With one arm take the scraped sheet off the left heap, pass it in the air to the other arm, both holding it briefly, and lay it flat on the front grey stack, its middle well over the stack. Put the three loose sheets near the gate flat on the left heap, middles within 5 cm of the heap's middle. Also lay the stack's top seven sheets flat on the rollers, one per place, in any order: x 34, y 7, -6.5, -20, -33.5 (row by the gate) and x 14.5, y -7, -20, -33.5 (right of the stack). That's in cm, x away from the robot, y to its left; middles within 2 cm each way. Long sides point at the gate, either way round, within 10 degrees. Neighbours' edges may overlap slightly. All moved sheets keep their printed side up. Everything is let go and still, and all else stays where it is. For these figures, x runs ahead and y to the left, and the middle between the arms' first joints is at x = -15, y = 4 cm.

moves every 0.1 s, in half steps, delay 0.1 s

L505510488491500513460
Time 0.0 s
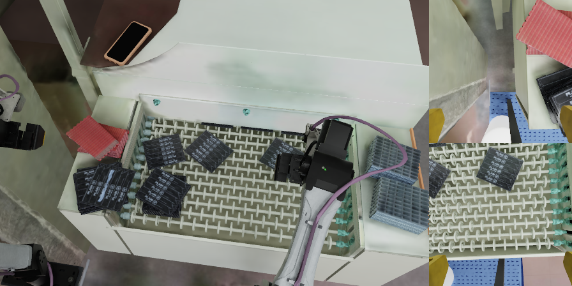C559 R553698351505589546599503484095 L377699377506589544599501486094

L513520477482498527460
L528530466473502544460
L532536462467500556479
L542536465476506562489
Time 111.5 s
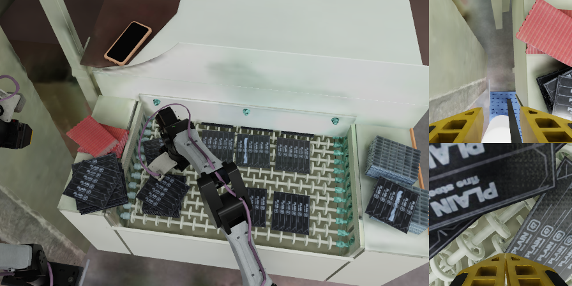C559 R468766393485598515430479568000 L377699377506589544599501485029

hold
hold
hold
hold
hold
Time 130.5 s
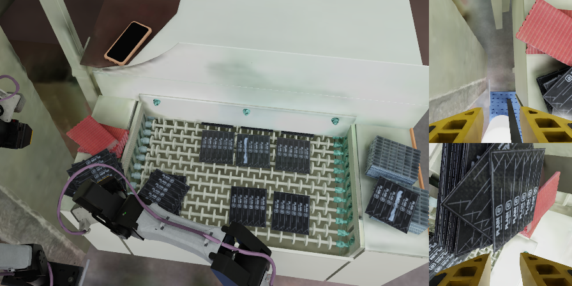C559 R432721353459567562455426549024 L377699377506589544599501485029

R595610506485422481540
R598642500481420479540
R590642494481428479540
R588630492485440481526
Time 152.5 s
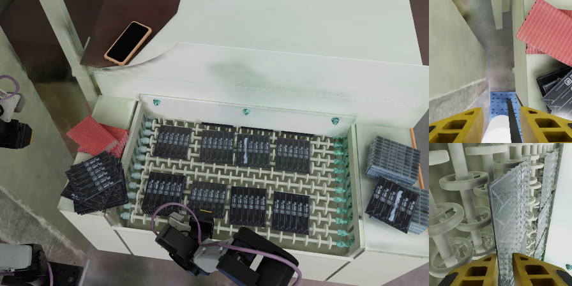C559 R494765349520554582510416553011 L377699377506589544599501485029

R524502462491500481506
R517498455487494479500
R521490459472482474500
R530484468460474474500
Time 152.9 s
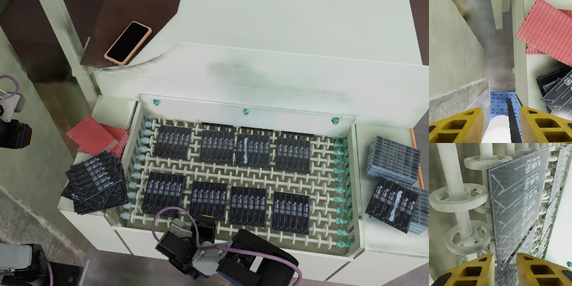C559 R496767344522558578505419558018 L377699377506589544599501485029

R549458481453474483500
R565442490447476489500
R578418495448480495500
R574406497448480501500
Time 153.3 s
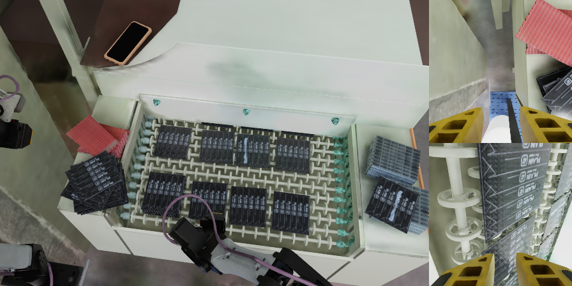C559 R504759344517571568502430572018 L377699377506589544599501485029

R572402495448480503500
R572406491446478505500
R569408488448480507500
R567408486450480509500
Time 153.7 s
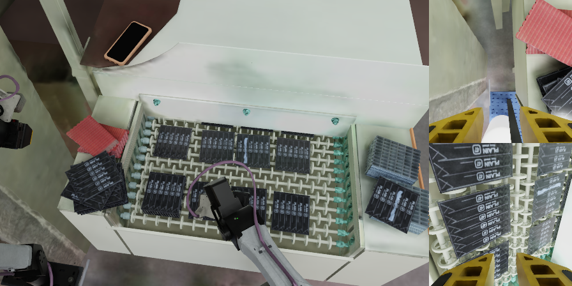C559 R519737351511584554511445583018 L377699377506589544599501485029

R565414486452484509500
R563420486454490507500
R559428482458492507500
R557432482460496507500
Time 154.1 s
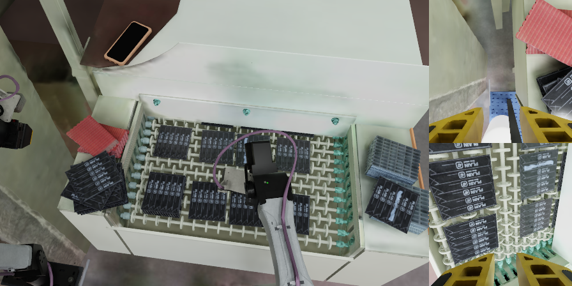C559 R531722356508590543516456589018 L377699377506589544599501485029

R551438489468498504500
R544444499476498504500
R535454510488500501500
R529460520498502500500
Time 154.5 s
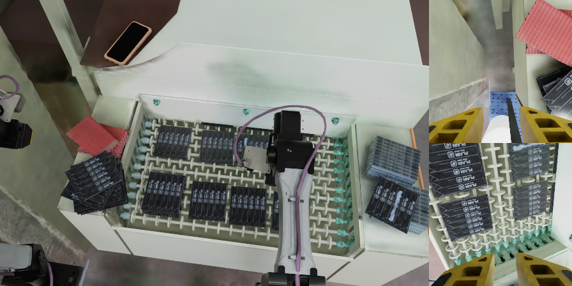C559 R543709361509593535522464591018 L377699377506589544599501485029

R515476509
R504490498
R495498488494494500500
R495500486494494500500
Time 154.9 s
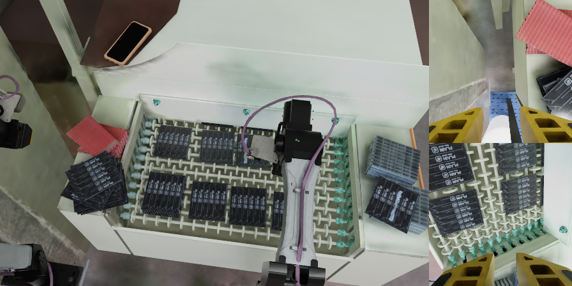C559 R545706364510592537524462589018 L377699377506589544599501485029

R495500486494494500500
R495500486494494500500
R495500488494496500500
R497498492
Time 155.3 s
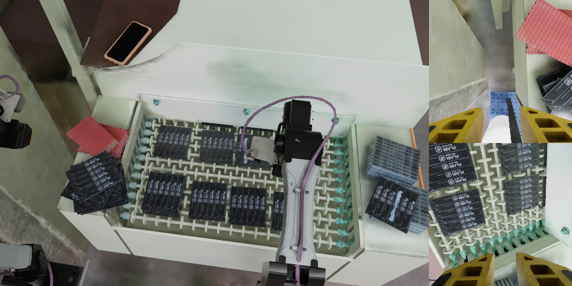C559 R545706363509593535523463590018 L377699377506589544599501485029

R498498496
hold
hold
hold
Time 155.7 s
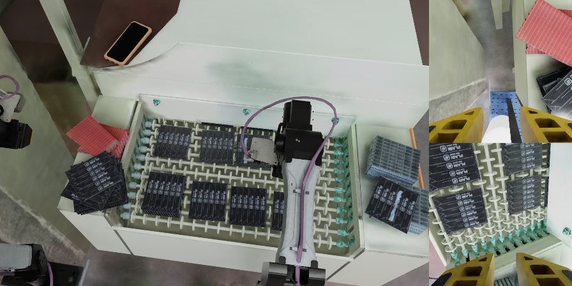C559 R545706362509593535522464591018 L377699377506589544599501485029

hold
R500500502500500500540 L502500500500500500540
R500500502500500500540 L500500500500500500540
R500500502500500500540 L500500500500500500540
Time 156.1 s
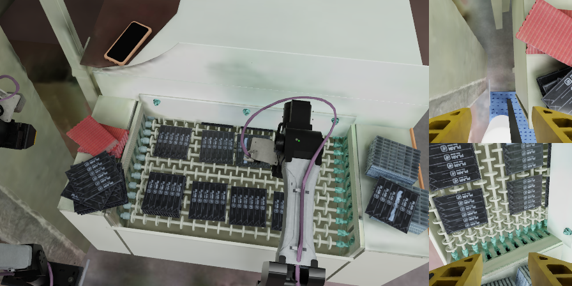C559 R545706362509594534522465591047 L377699377506589544599501485059

R500500500500500500537 L500500500500500500525
R500498500500500500527 L500500500500500500515
R500498500502500500509
hold
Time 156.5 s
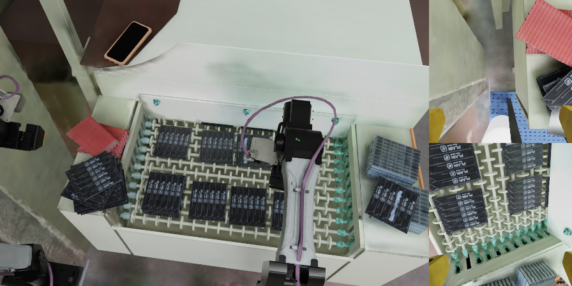C559 R545706362509594534522465591093 L377699377506589544599501485093

hold
hold
hold
hold
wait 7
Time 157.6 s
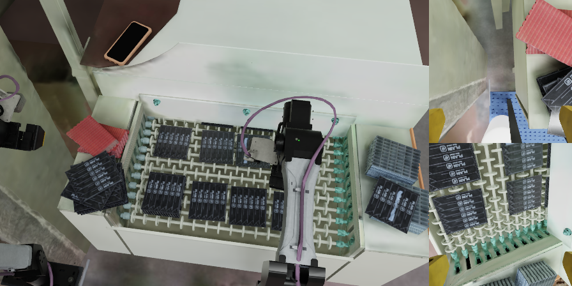C559 R545706362509593534522464591093 L377699377506589544599501485093

hold
hold
hold
hold
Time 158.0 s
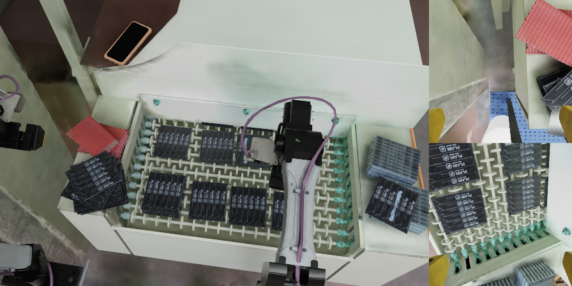C559 R545706362509593535522464591093 L377699377506589544599501485093

hold
hold
hold
hold
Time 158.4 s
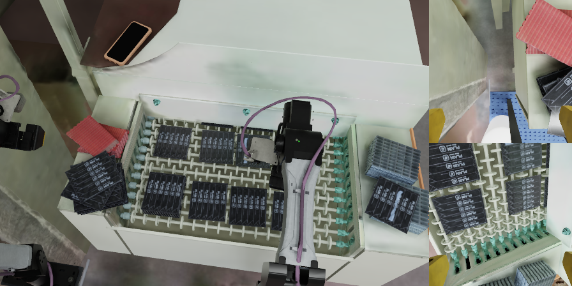C559 R545706362509593535522464591093 L377699377506589544599501485093

done
